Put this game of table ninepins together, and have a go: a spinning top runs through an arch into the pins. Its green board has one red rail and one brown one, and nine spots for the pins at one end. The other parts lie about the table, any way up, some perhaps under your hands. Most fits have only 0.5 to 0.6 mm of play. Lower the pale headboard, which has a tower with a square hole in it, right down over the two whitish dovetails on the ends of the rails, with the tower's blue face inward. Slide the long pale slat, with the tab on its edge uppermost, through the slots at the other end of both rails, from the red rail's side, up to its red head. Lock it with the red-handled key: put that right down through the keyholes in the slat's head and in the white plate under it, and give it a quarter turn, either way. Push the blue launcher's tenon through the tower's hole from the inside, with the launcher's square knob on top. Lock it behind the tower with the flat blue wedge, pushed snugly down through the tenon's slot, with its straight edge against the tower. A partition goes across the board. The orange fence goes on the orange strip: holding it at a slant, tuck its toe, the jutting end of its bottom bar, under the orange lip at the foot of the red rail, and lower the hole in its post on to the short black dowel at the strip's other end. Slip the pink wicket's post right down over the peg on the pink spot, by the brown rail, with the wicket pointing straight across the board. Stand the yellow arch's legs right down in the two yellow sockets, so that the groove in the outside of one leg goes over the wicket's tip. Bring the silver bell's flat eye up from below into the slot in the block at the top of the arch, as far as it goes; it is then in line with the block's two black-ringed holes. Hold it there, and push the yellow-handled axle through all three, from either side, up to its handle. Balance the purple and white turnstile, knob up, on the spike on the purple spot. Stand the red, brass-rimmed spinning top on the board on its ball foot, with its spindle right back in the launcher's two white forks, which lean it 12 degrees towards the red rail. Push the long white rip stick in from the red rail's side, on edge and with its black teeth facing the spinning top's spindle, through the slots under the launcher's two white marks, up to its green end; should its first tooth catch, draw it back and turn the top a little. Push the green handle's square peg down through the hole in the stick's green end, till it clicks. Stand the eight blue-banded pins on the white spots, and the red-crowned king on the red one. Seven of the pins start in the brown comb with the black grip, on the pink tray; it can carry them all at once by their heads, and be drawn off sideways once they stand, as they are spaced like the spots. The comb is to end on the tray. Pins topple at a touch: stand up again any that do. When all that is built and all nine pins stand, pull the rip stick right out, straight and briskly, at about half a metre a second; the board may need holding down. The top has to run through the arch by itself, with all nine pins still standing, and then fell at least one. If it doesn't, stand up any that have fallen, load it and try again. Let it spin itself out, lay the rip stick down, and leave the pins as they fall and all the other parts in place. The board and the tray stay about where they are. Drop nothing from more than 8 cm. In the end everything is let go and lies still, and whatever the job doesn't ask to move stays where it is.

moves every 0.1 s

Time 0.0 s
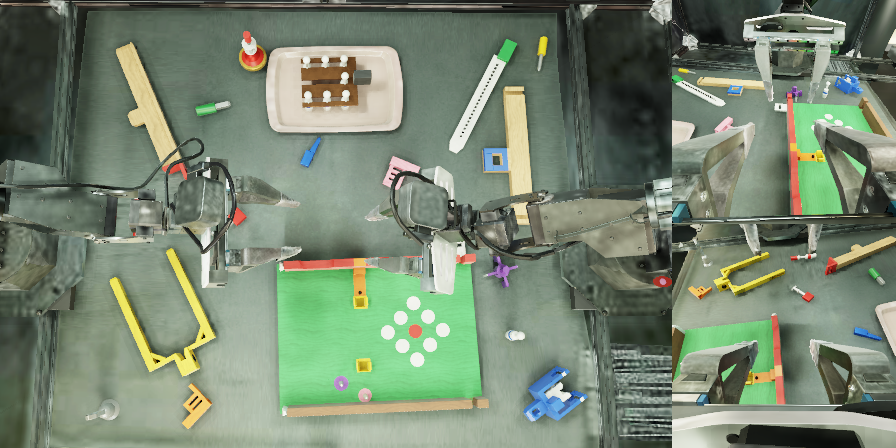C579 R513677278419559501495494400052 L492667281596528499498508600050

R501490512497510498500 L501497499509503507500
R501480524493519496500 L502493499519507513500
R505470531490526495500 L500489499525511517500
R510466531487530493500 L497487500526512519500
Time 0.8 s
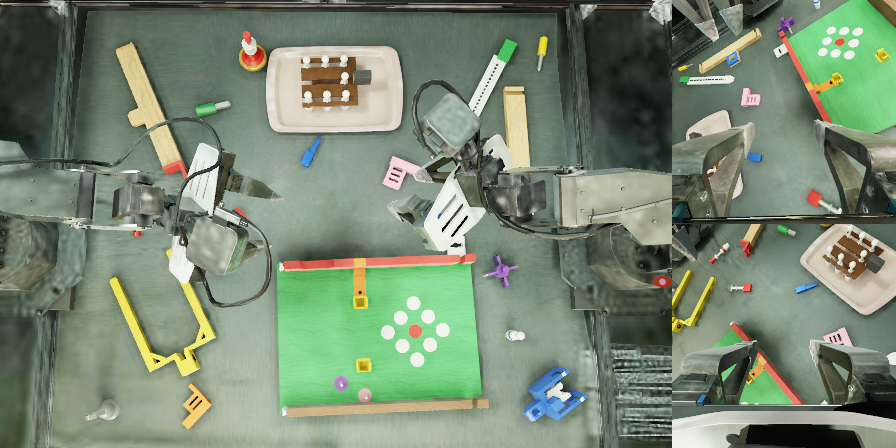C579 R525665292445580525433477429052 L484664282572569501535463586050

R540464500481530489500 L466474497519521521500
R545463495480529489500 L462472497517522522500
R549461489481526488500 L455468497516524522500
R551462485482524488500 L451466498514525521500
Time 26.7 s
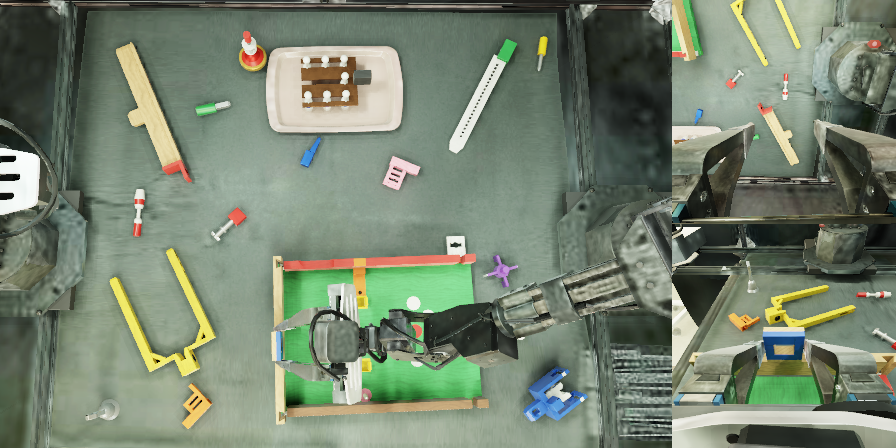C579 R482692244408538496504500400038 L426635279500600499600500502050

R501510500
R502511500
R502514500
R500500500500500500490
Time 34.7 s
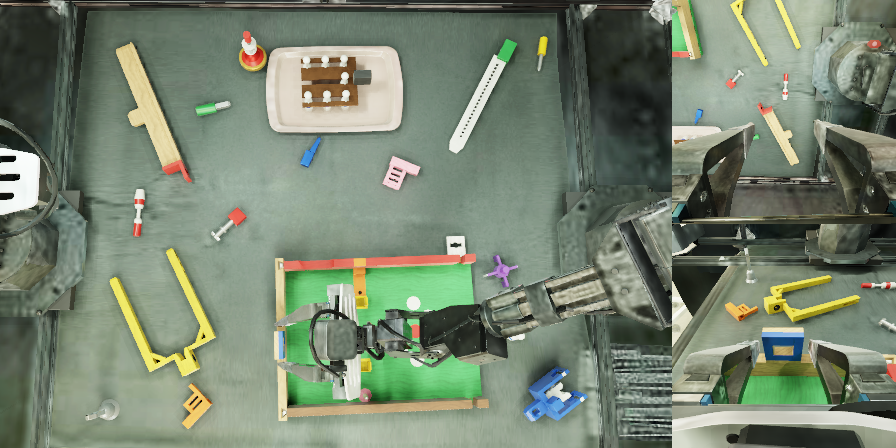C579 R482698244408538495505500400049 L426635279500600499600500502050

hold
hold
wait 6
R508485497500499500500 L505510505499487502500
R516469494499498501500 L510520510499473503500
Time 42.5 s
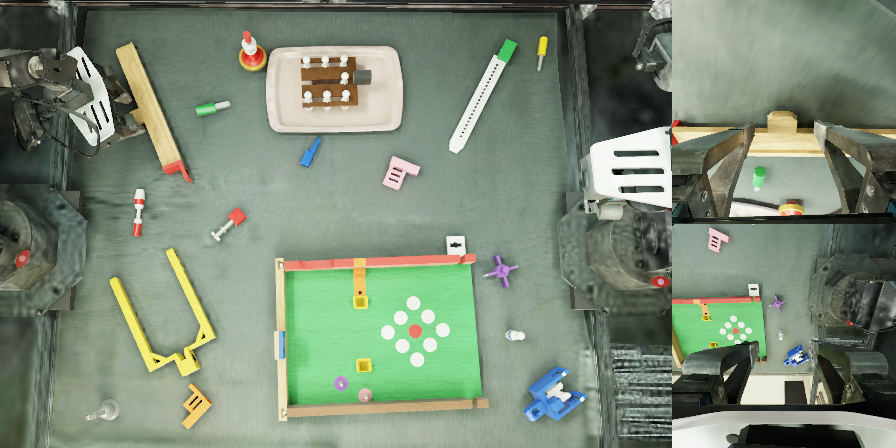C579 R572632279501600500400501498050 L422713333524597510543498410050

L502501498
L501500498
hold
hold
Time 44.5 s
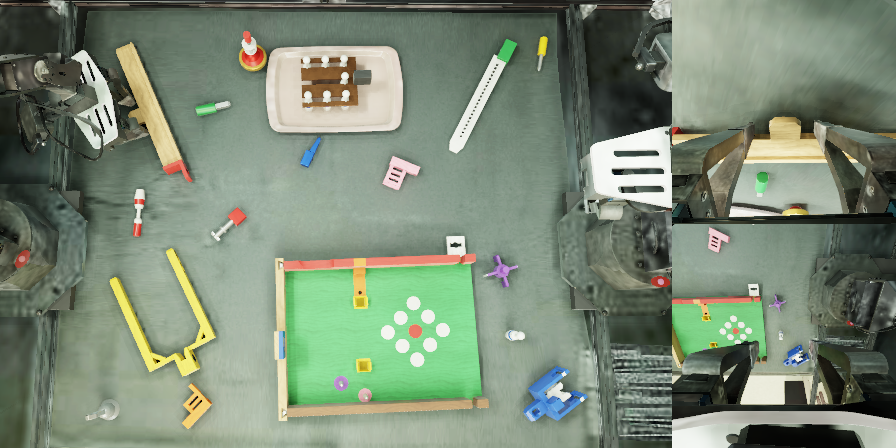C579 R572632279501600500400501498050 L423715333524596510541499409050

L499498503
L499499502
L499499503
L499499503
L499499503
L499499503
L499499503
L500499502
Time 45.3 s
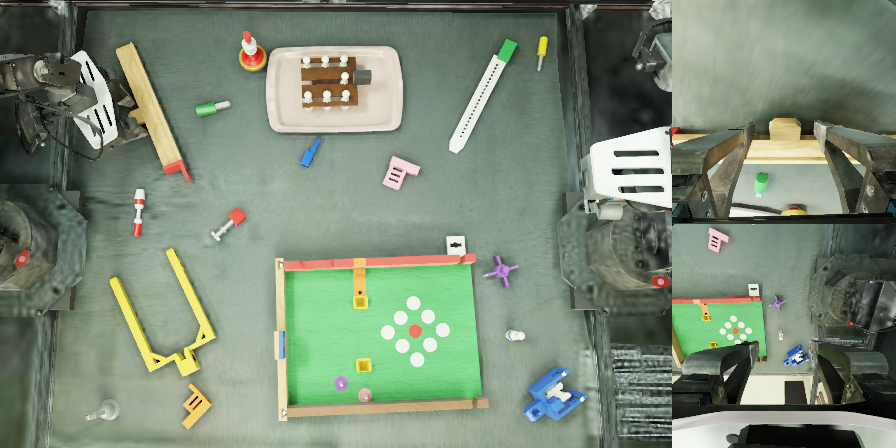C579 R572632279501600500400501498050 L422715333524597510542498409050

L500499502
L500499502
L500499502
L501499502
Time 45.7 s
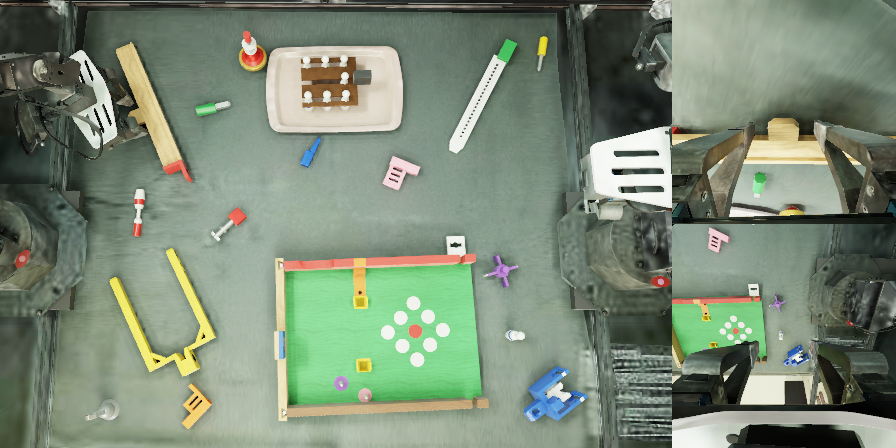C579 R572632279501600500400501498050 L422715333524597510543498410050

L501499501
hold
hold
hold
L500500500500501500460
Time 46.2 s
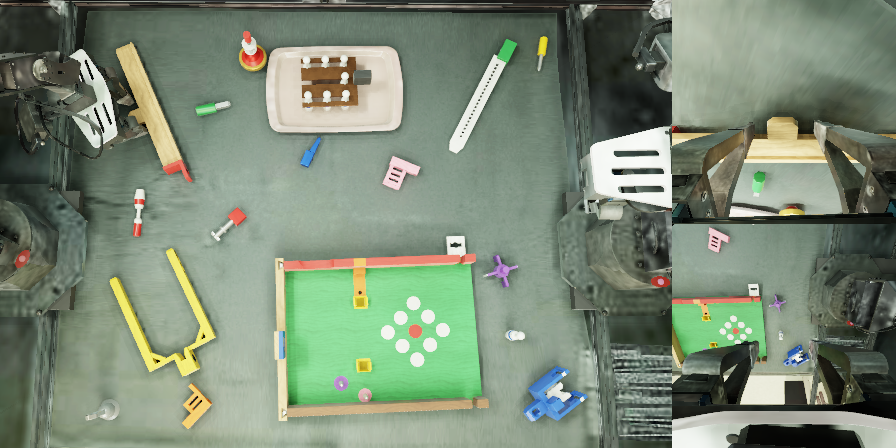C579 R572632279501600500400501498050 L422715333524597510543499410044

L500500500500500500460
L500499500500500500463
L500500500500500500476
L500500500500500500476
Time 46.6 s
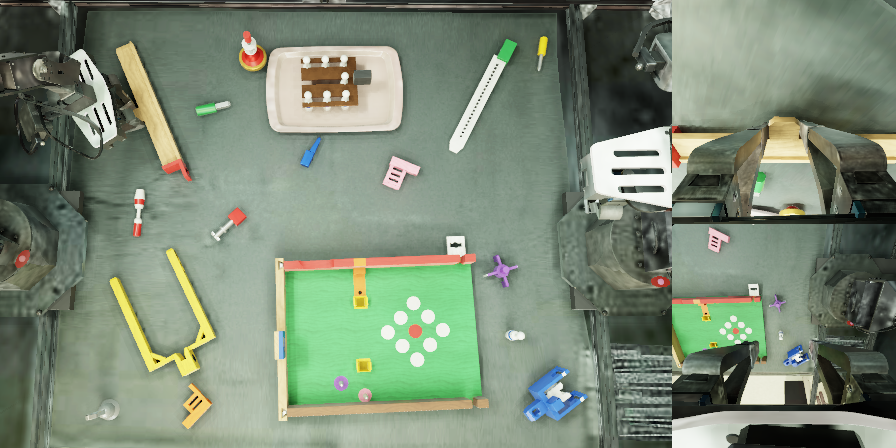C579 R572632279501600500400501498050 L422715333524597510543499410025

L501500501500500500476
L500500500
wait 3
L501485501
L502469503501501500490
L505452507504505500490
L507444508506508501490
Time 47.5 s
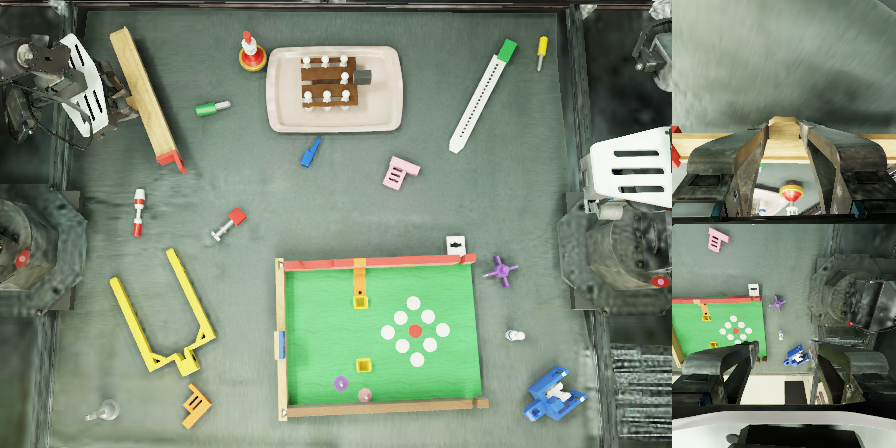C579 R572632279501600500400501498050 L423703335524596512540501409025

L509445513509512503490
L510449518512515504490
L512457522514516505490
L513463522515517505490
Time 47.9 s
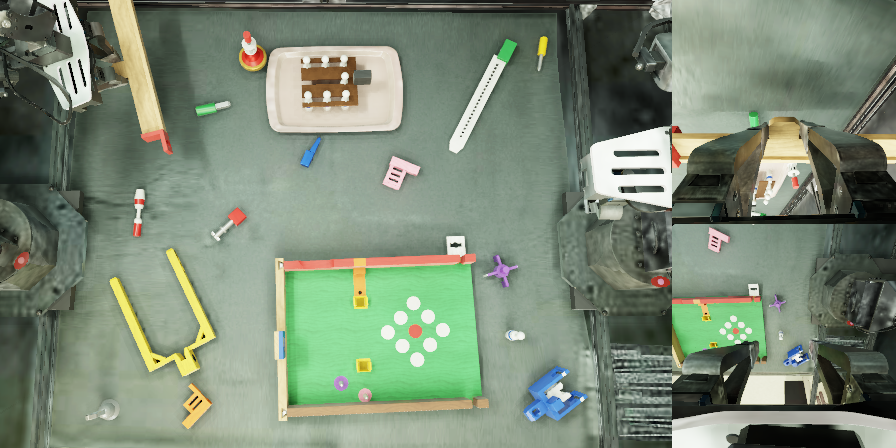C579 R572632279501600500400501498050 L425687341522595521525515404025

L517473523515518506490
L518480524514518506490
L521483524514518506490
L522481524514518505490
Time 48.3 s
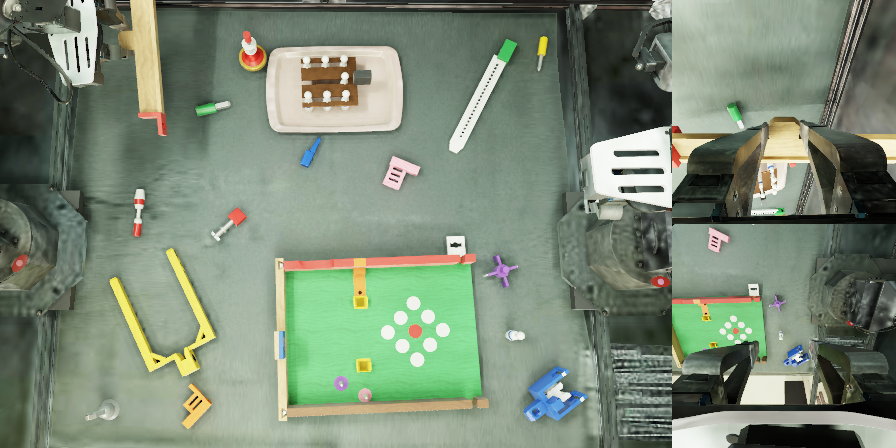C579 R572632279501600500400501498050 L430680350520593532504532405025

L525481523514519505490
L527481523515519504490
L528482522515519504490
L530483521515519504490
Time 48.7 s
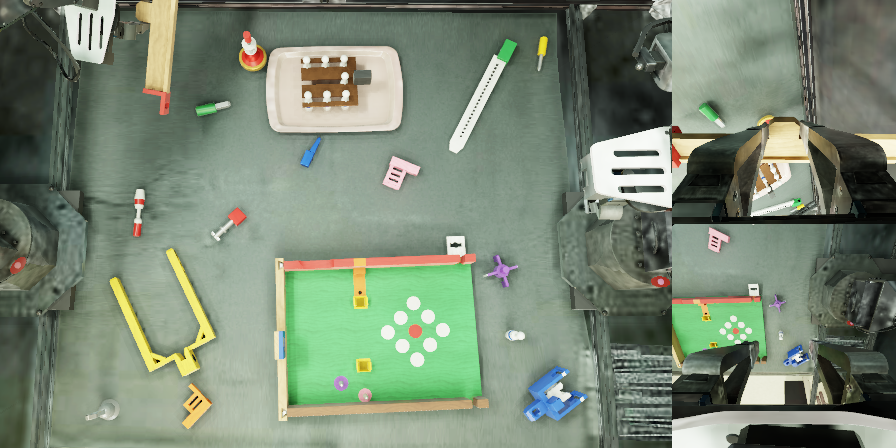C579 R572632279501600500400501498050 L438674358522588542481546413025

L532484519515519504490
L533485518515519504490
L535486516515519504490
L536486515515519504490
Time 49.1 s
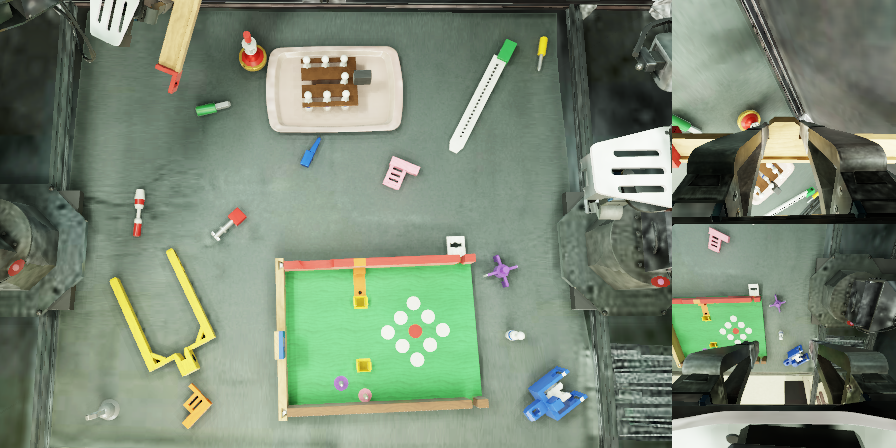C579 R572632279501600500400501498050 L447671364527582550461557428025

L537486513515519504490
L538487512515520504490
L539488510515520504490
L541488508515520503490
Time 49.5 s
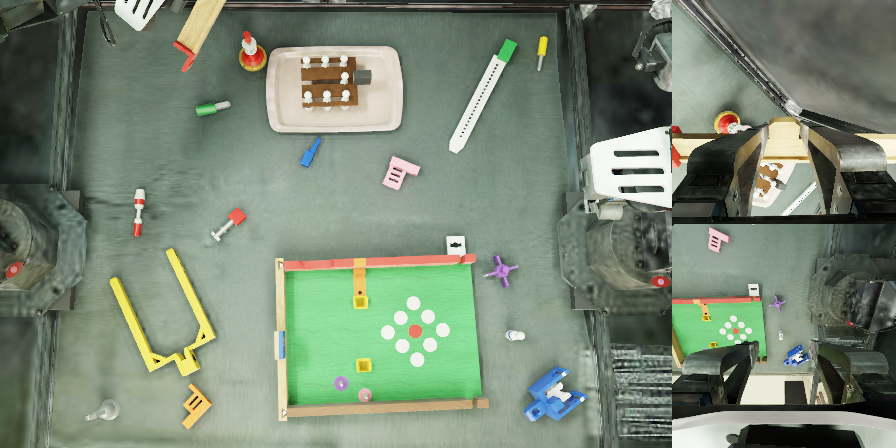C579 R572632279501600500400501498050 L459669369534576556443564448025

L542489506515520503490
L542489505516520503490
L543490502516520503490
L543489501516519503490
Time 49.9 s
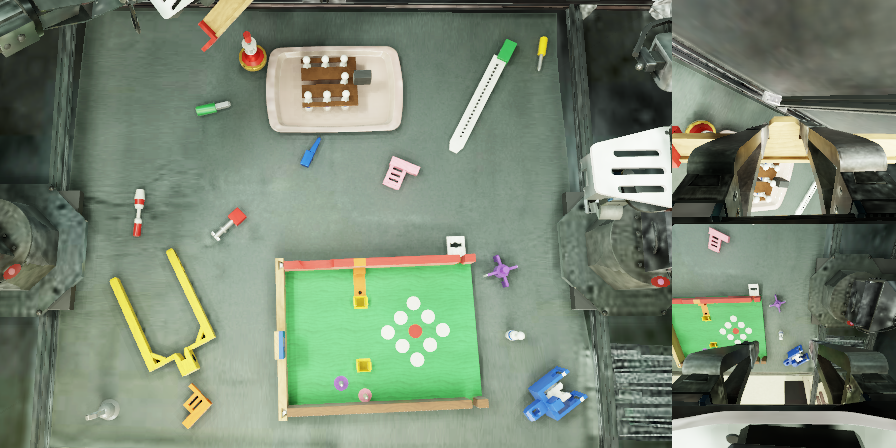C579 R572632279501600500400501498050 L472668371543568559431567473025

L544491498515520503490
L545491497515520503490
L544492494515520502490
L544493492516520502490
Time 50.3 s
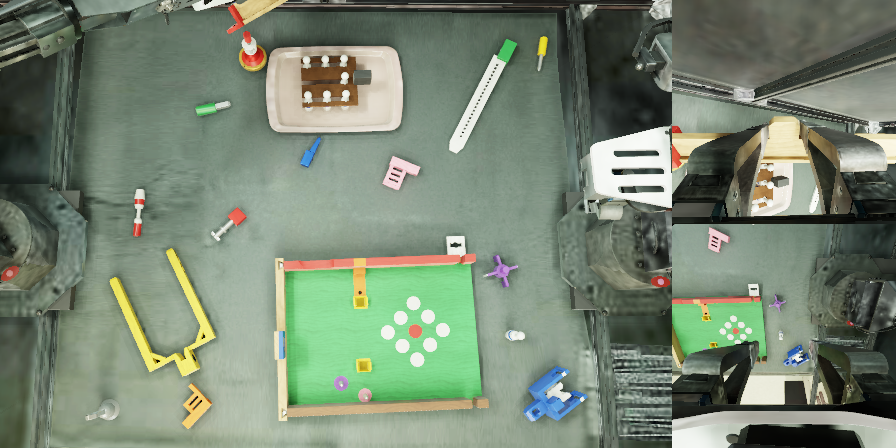C579 R572632279501600500400501498050 L485668371552562558424565500025

L545493489516520501490
L546494487516520501490
L545495484516520501490
L545495483516520501490
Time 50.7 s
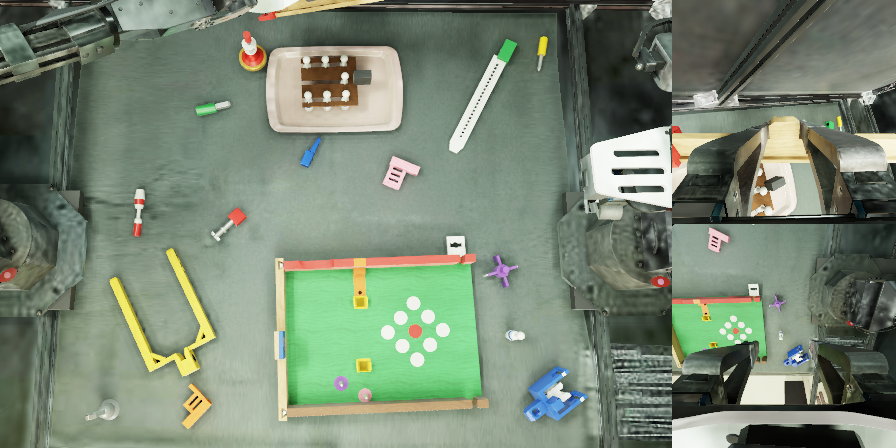C579 R572632279501600500400501498050 L500670369563555555424559527025

L545495480516520501490
L544497478515520500490
L530494484510514499490
L529494483510513498490
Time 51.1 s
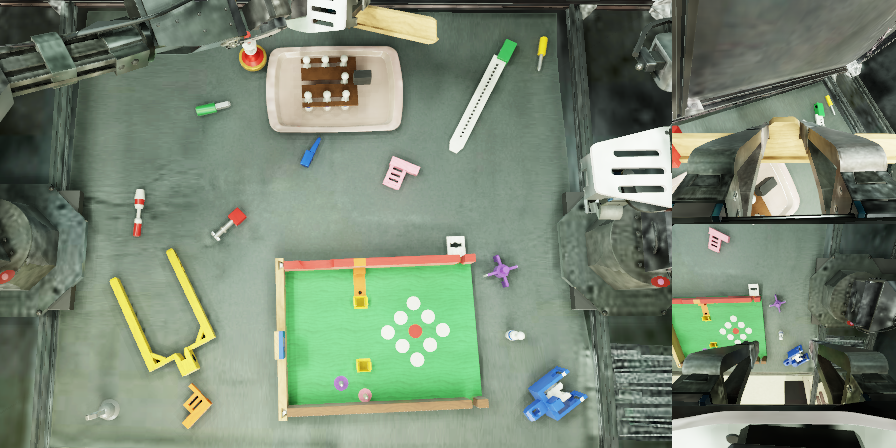C579 R572632279501600500400501498050 L512672364571550549430551549025

L533495480512515498490
L527494483510513498490
L530494477511514498490
L532495476512516498490
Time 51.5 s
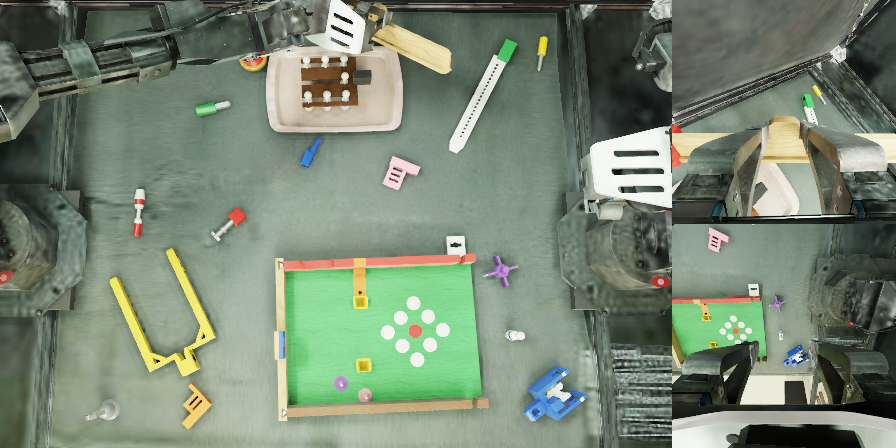C579 R572632279501600500400501498050 L520675359577546544437544564025

L527494479510513498490
L527496476510514498490
L530497473512516497490
L525496476510513497490
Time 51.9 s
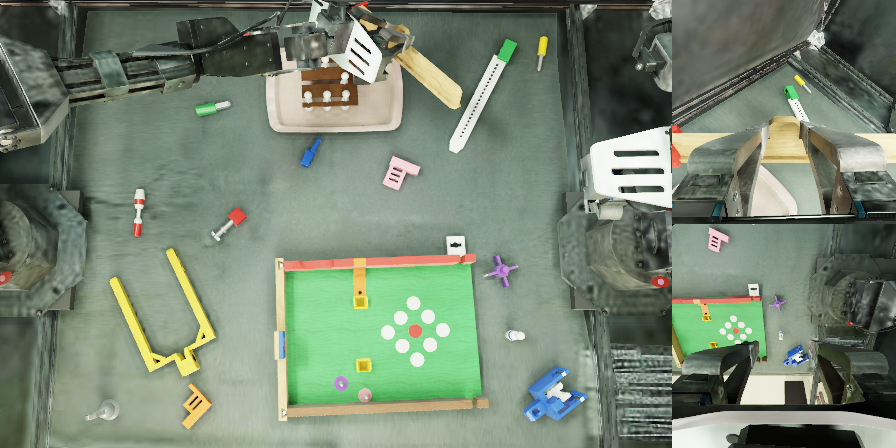C579 R572632279501600500400501498050 L529679353583542536448536578025

L525497473510513497490
L527498470511515496490
L524497473509513496490
L524497470509513496490
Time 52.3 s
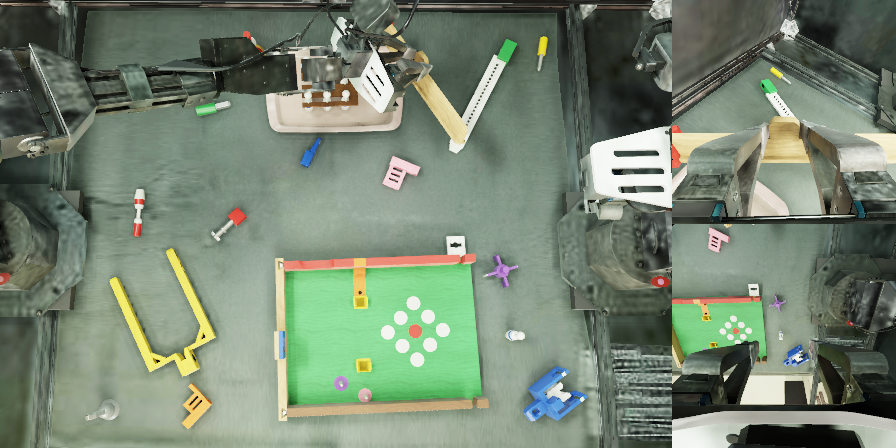C579 R572632279501600500400501498050 L536683345588539528460527588025

L525500467511515496490
L523499470510513495490
L522500467510514495490
L521501466509514495490
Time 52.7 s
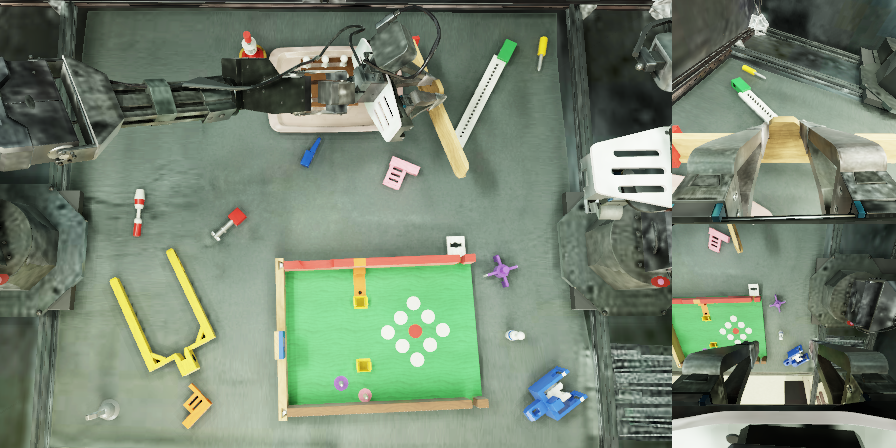C579 R572632279501600500400501498050 L543689336592536518474517595025

L520501467509513495490
L519503465509513494490
L517504466509512494490
L515503467508511494490
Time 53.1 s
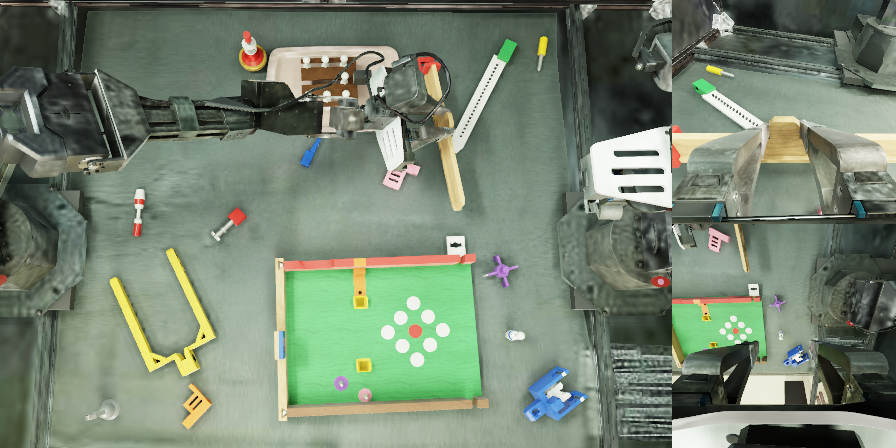C579 R572632279501600500400501498050 L548696326594532509488507599025

L512497476505508494490
L509495481503506494490
L507496484502504495490
L507496486502503496490
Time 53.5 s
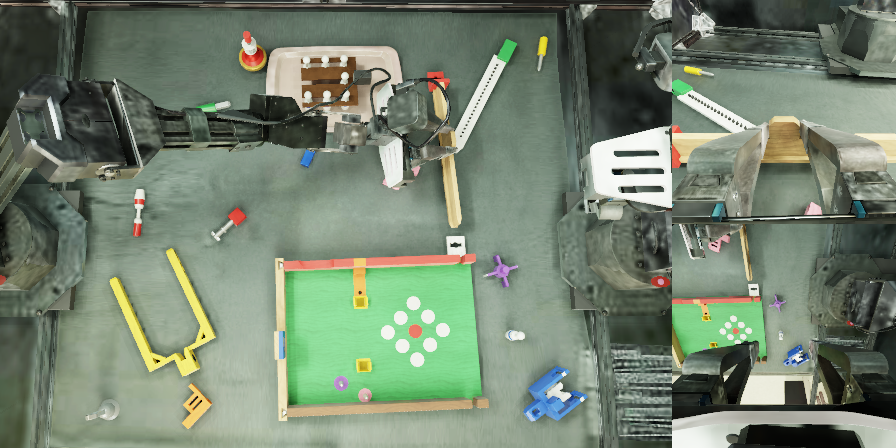C579 R572632279501600500400501498050 L550700321595530504494504600025

L506495485502503496490
L507492486502503496490
L506490489502503496490
L505490490501502496490
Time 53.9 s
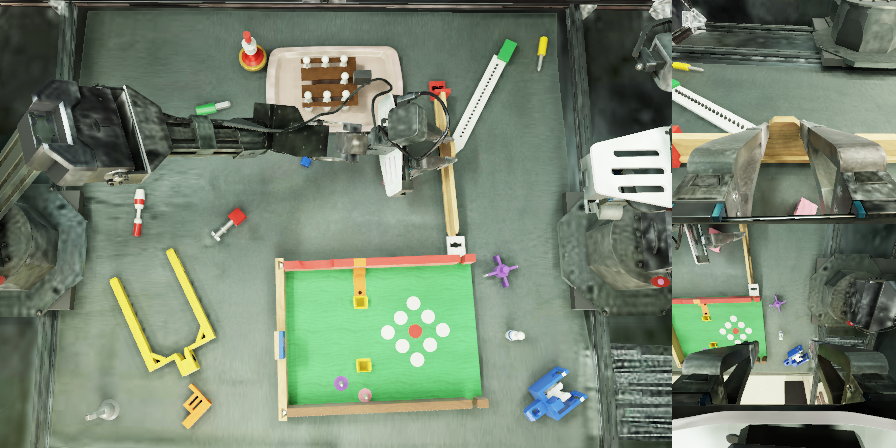C579 R572632279501600500400501498050 L550703319595530503496502600025

L504489489501501496490
L504490488501501496490
L503490486501501496490
L503491487501502497490
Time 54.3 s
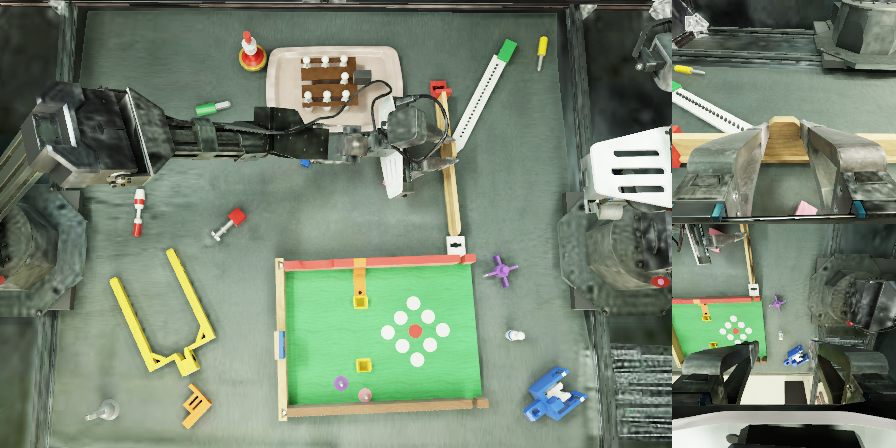C579 R572632279501600500400501498050 L551703319596528505495501600025

L503491487500502498490
L502491488500502498490
L502491488500502498490
L502491487500502498490
L502491487500502498490
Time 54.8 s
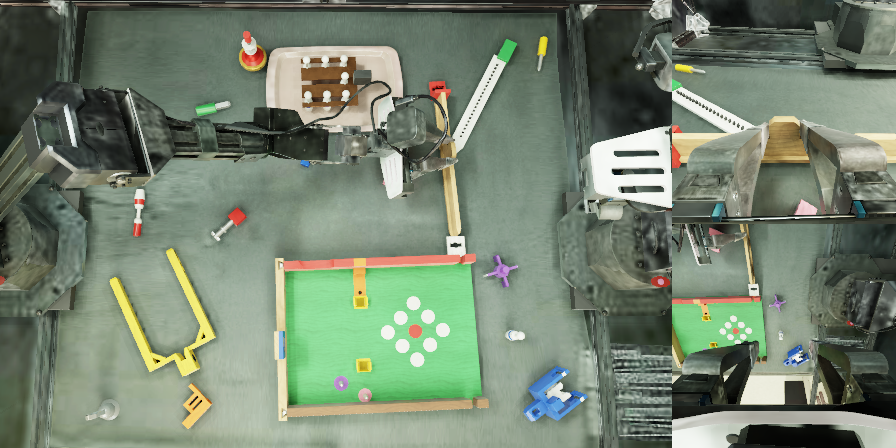C579 R572632279501600500400501498050 L551704319596528505494502600025

L503490487501502498490
L503491488501502498490
L503491489501502498490
L503492489
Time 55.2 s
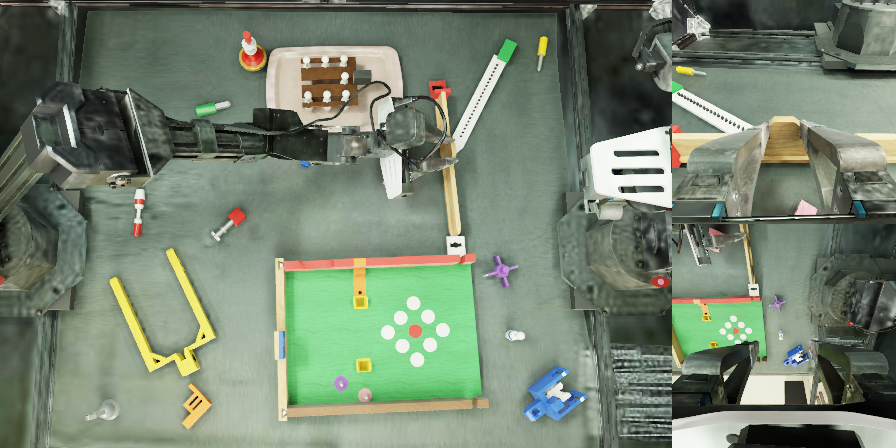C579 R572632279501600500400501498050 L551703318596528505494500600025

L502493489
L502494490
L503495492
L502496493
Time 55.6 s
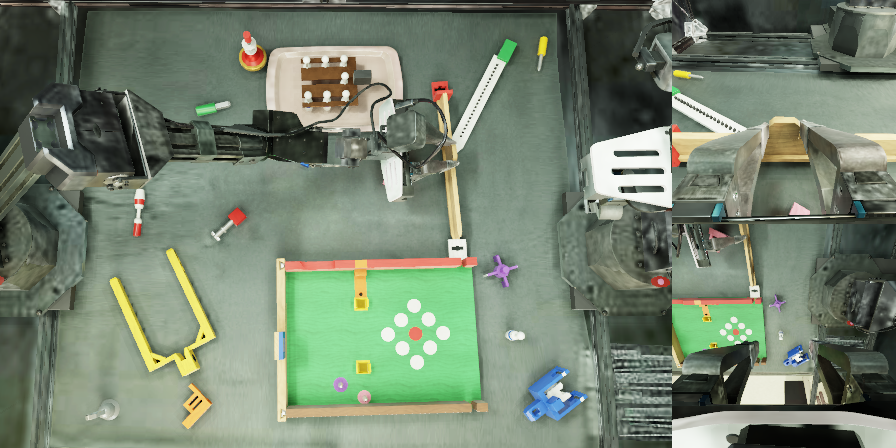C579 R572632279501600500400501498050 L551702317596527504495500600025

L502498497
L501499497
L501498498
L501499498
L503498500499501500490
L505496501
L507495504499502500490
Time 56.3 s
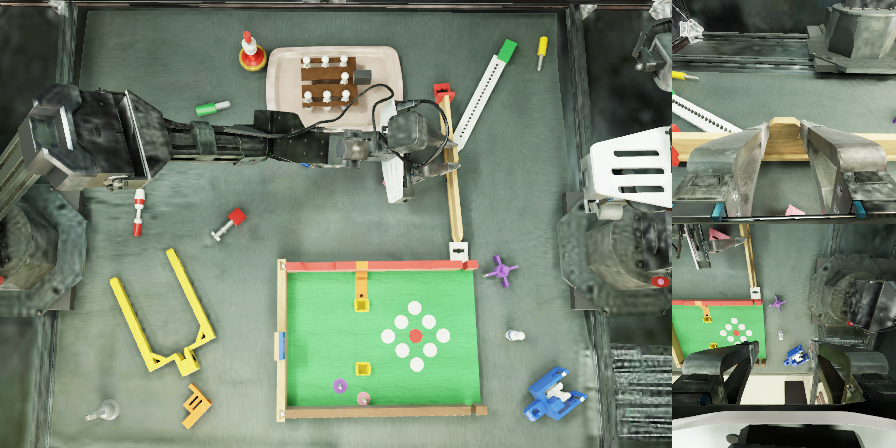C579 R572632279501600500400501498050 L552701315596527502497501600025

L508495507
L507495511500501500490
L502500524
L499504532501496501490
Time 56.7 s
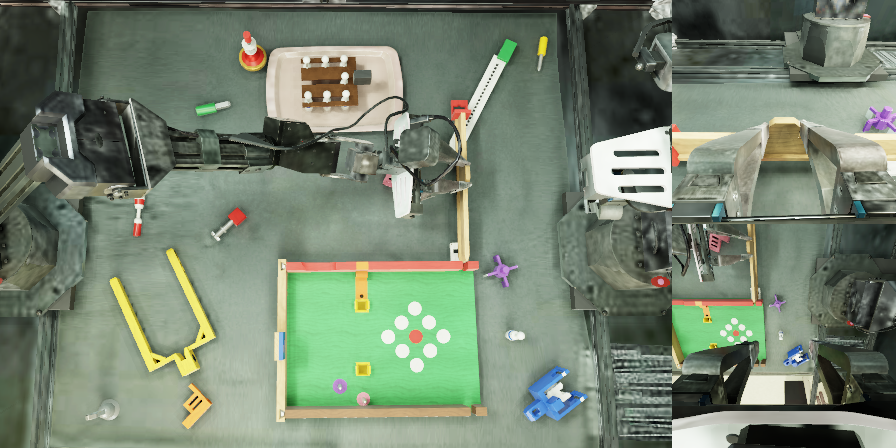C579 R572632279501600500400501498050 L555699307596526495505502600025

L499505529500496501490
L500506526500496501490
L500506526499496501490
L498507524499496502490
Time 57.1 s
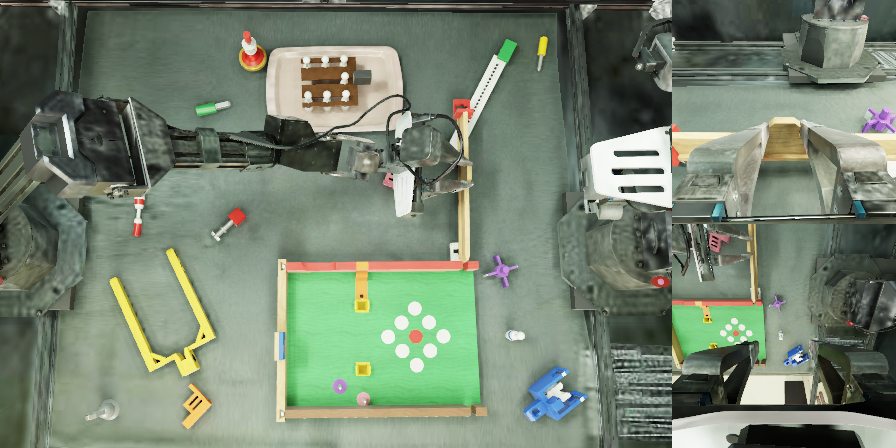C579 R572632279501600500400501498050 L555698307596527494506502600025

L496509522499495502490
L495508519500495502490
L494510517500496502490
L495511514500496503490
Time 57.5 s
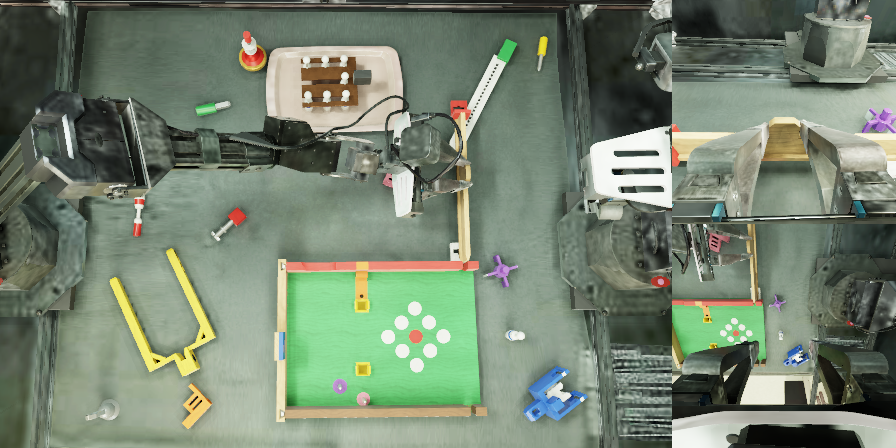C579 R572632279501600500400501498050 L555699308596527495504504600025

L496510513501497502490
L496509510501497502490
L496510508501497502490
L496509507501498502490
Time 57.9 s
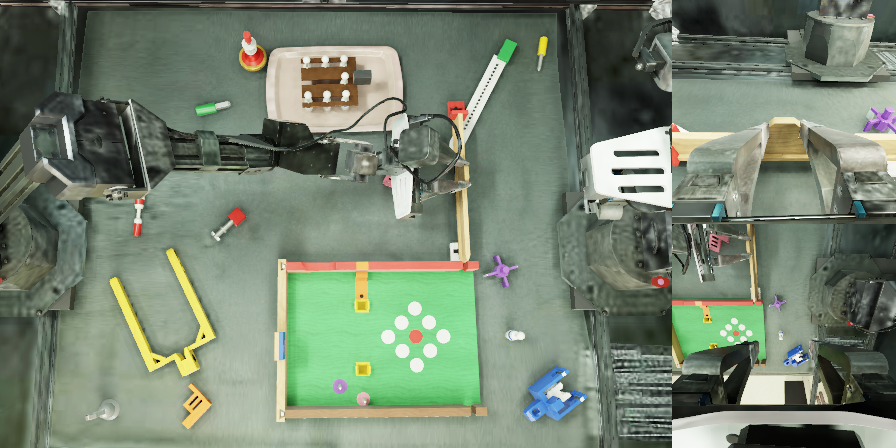C579 R572632279501600500400501498050 L555699308596527496503505600025

L497509508
L497508508
L497508507
L497508508
L497508507
L497508506
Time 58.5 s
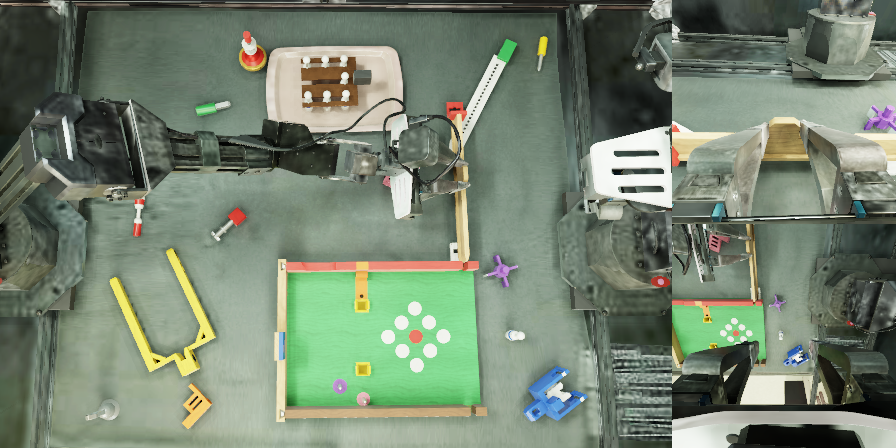C579 R572632279501600500400501498050 L554700308596528497502504600025

L498506506
L498505505
L499504505
L499503505
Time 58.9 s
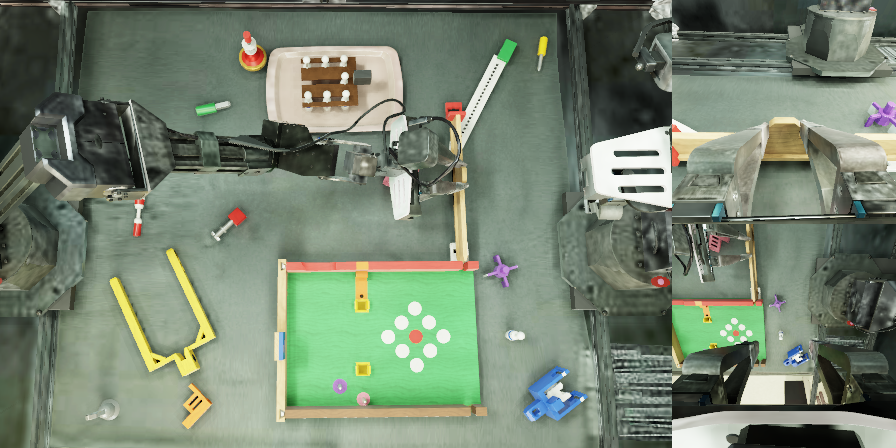C579 R572632279501600500400501498050 L554701308596529497502504600025

L500502504
L500502503
L499502501
L499502498
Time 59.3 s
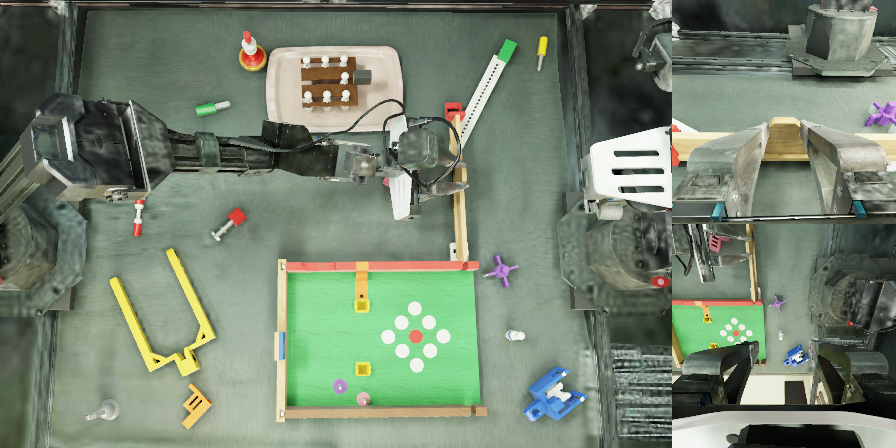C579 R572632279501600500400501498050 L554701307596529497502503600025

L499501495
L500500497
L500499500
L500498497
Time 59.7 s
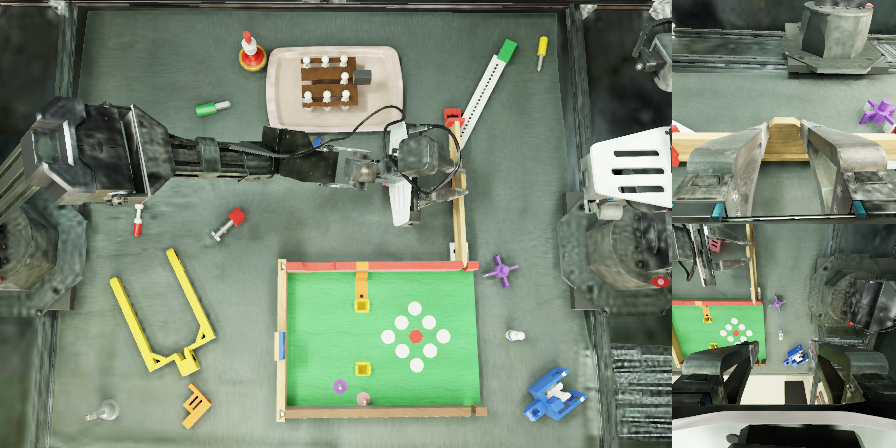C579 R572632279501600500400501498050 L554702305596529497502504600025

L500497496
L500497494
L500496493
L500496497
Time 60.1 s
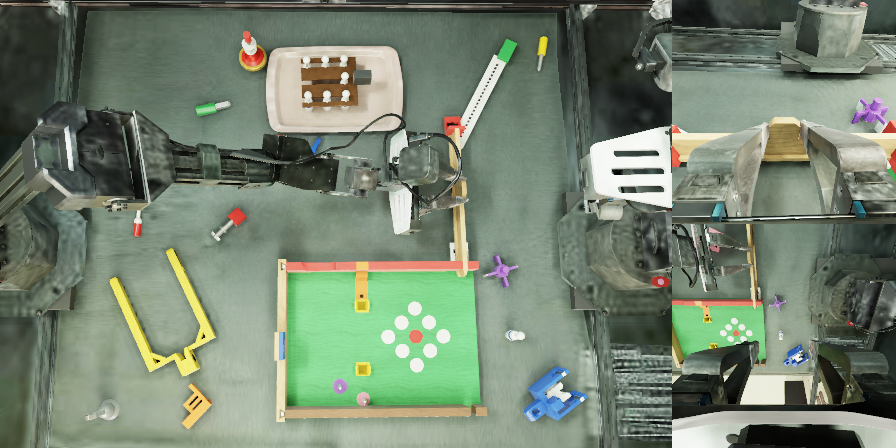C579 R572632279501600500400501498050 L554702302596529497502504600025

L500496497
L500496496
L500495496
L500495494
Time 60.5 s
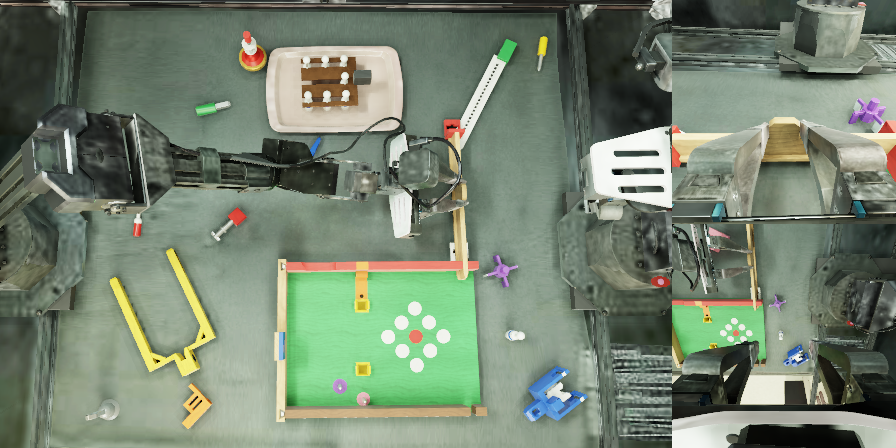C579 R572632279501600500400501498050 L554702301596529497501504600025

L500496492
L499496493
L500495492
L500495491
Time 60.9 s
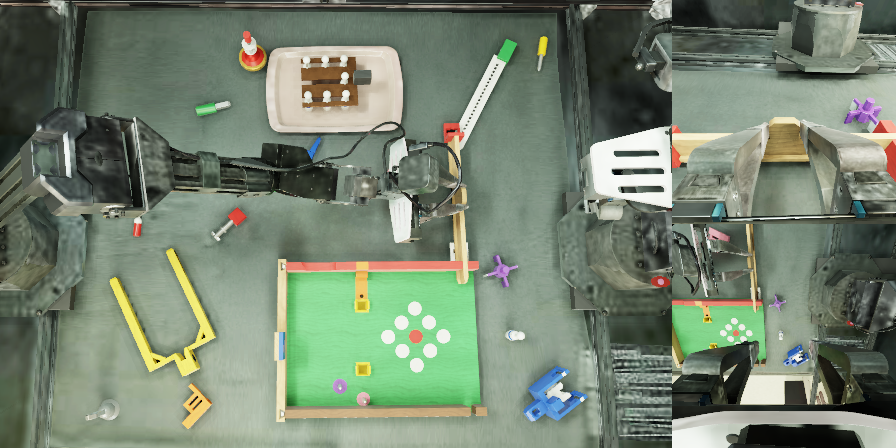C579 R572632279501600500400501498050 L554702299596529498501504600025

L500496490
L500496489
L500496488
L500497489
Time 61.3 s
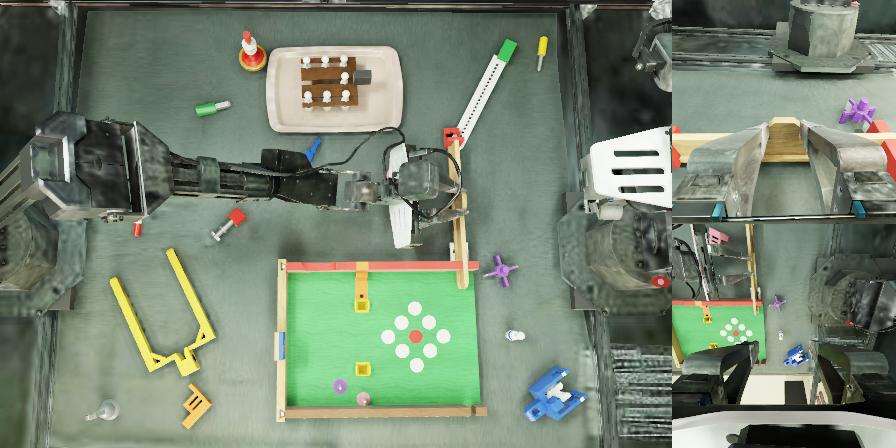C579 R572632279501600500400501498050 L554702297596529498501504600025

L500496488
L500496487
L500496486
L500496484
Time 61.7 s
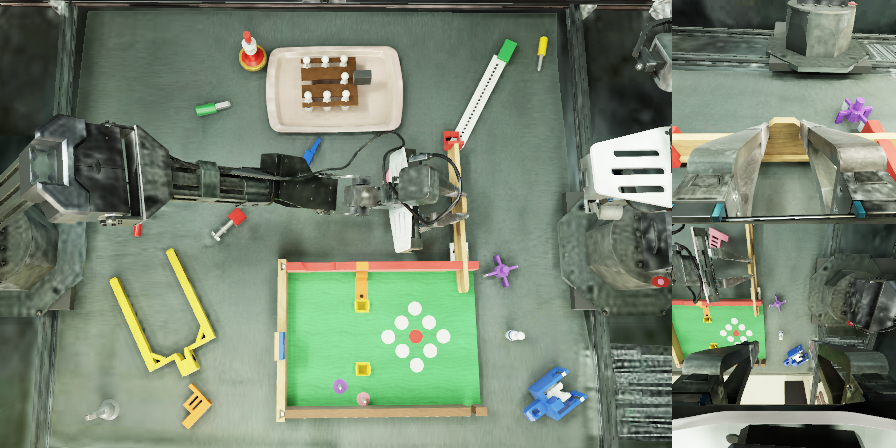C579 R572632279501600500400501498050 L554702296596529499500504600025

L500496483
L501496484
L501495484
L500497484
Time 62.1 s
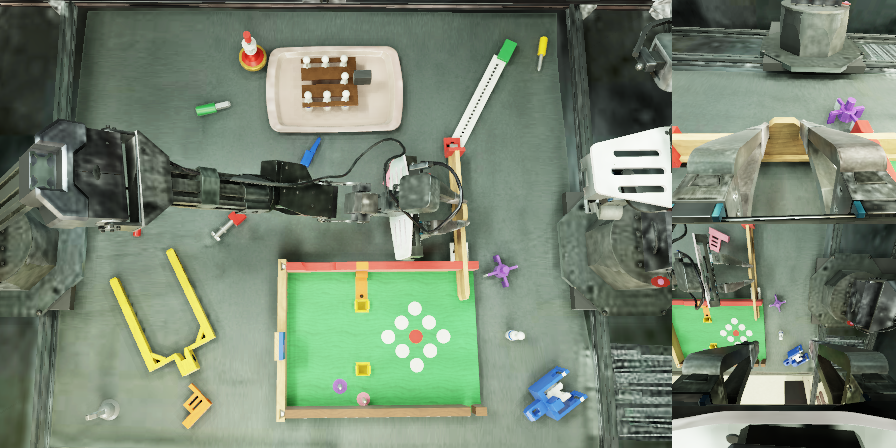C579 R572632279501600500400501498050 L554702293596529499500503600025

L500500500500500500490
L500500500
hold
hold
L500500499
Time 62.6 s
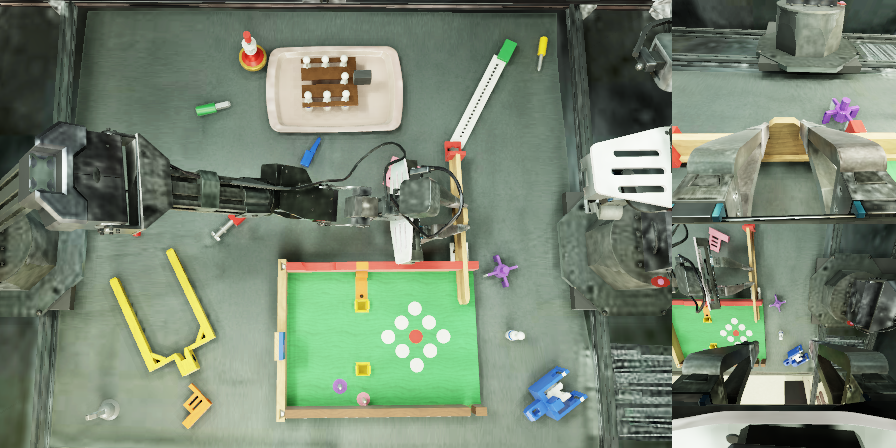C579 R572632279501600500400501498050 L554702292596529498501503600025

L499500496499500499490
L499500495
L500500493
L500500492
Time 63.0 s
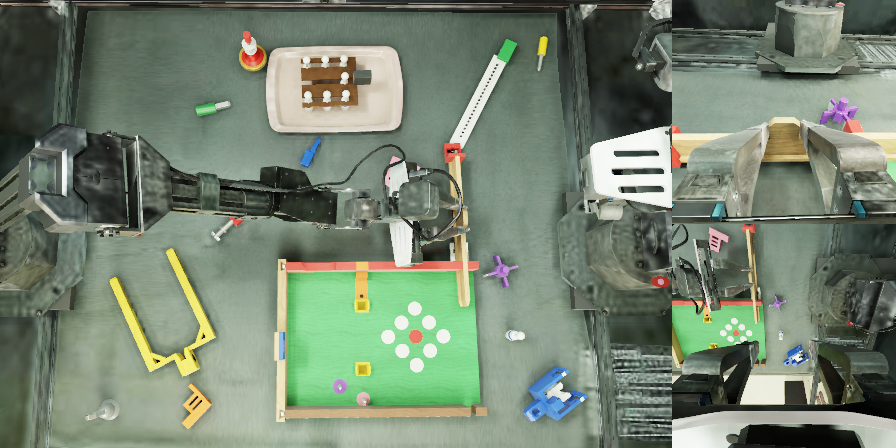C579 R572632279501600500400501498050 L554702291596529499500503600025

L500500489
L499500487
L500500486
L500500500500500500490
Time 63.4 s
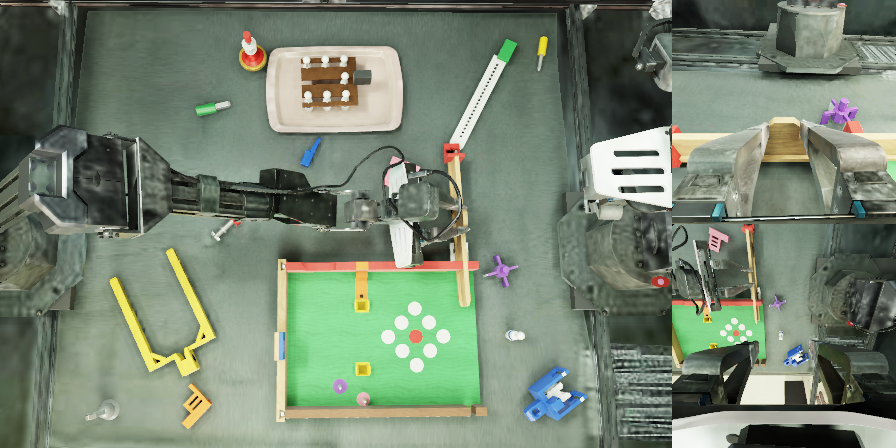C579 R572632279501600500400501498050 L554702291596528500499503600025

hold
hold
hold
hold
L499499502
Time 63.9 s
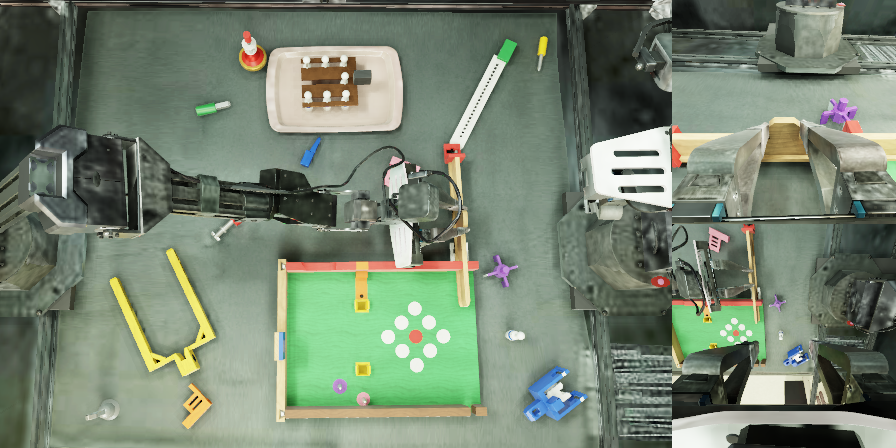C579 R572632279501600500400501498050 L554702291596528499500503600025

L498497505
L498498505
L500500500
hold
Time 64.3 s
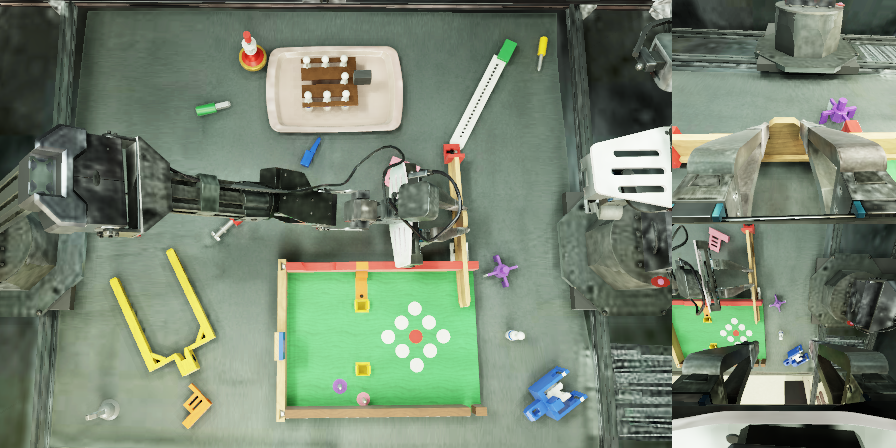C579 R572632279501600500400501498050 L554702291596529499500503600025

hold
hold
hold
L500500503
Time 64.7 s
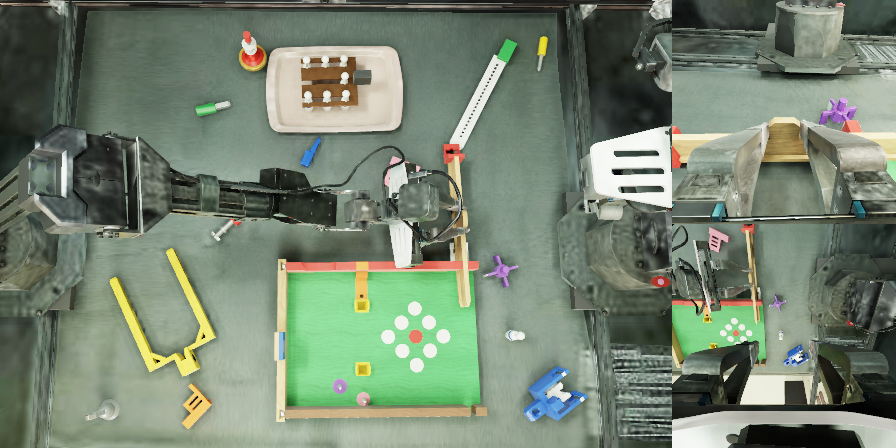C579 R572632279501600500400501498050 L554702291596529499500503600025

L500500506
L500500509
L500500510
L500500508
